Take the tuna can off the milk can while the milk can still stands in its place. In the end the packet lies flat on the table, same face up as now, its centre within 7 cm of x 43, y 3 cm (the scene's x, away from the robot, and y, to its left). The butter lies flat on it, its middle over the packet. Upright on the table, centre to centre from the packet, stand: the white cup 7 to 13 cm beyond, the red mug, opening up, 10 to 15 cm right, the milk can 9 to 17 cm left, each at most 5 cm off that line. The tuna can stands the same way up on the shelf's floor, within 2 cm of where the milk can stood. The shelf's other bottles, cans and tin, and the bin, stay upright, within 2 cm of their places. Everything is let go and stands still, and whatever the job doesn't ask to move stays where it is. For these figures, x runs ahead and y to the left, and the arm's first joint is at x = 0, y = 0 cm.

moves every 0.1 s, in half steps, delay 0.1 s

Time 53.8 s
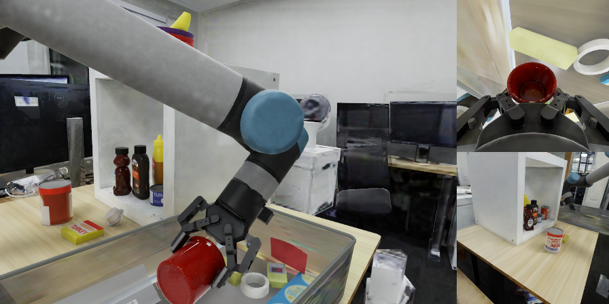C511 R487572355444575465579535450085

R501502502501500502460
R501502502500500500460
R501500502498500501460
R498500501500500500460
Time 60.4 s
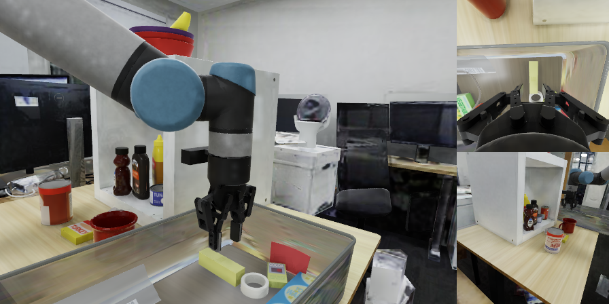C511 R501566370500600500569500573045

R499504503
R499504503
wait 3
R492516506
R486534511
R484546512
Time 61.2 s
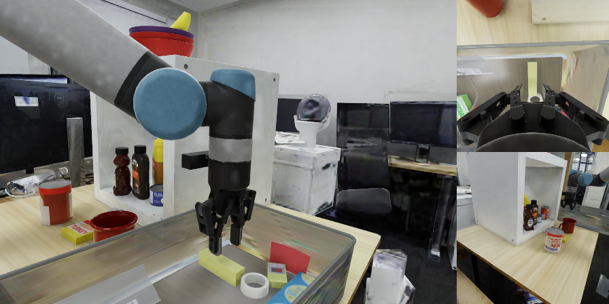C511 R501569371500600499569500573045

R490546507
R495540503
R498536501
R498520501
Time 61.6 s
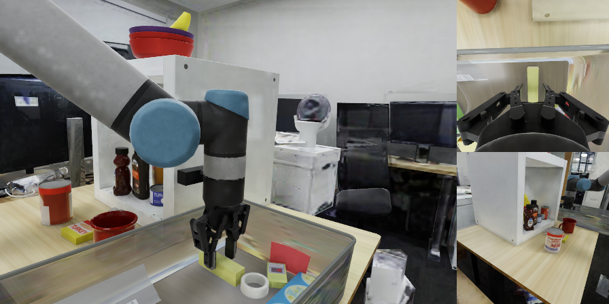C511 R499577372500600499569500573045

R500508500
R500500500501500502460
R500498500501500502460
R500498500500500500460
